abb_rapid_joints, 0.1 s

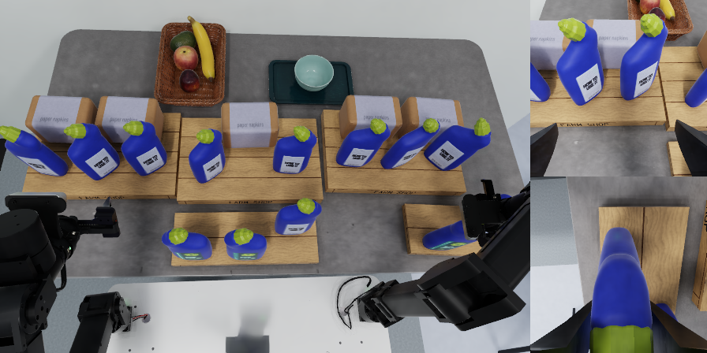R joints -53 88 86 -88 -2 -139, 158 -502 188, 0 2 -100, 100 -7 0, 35. L joints 4 38 66 -65 5 3, 197 300 293, 78 -1 -62, -1 -100 -1, 87. Camera -7 8 932, 37 -7 -93, -4 -100 6
T_ROB_R: MoveAbsJ [-52.8,87.5,85.6,-88.1,-2.1,-138.9], vmax, fine, tool0;
T_ROB_R: g_MoveTo 34.7;
T_ROB_L: MoveAbsJ [4.2,38.1,65.9,-65.1,4.8,3.4], vmax, fine, tool0;
T_ROB_L: g_MoveTo 86.9;

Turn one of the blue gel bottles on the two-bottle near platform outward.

T_ROB_R: MoveAbsJ [-52.8,88.2,85.0,-87.8,-2.3,-138.9], vmax, fine, tool0;
T_ROB_R: g_MoveTo 73.5;
T_ROB_L: g_MoveTo 87.7;
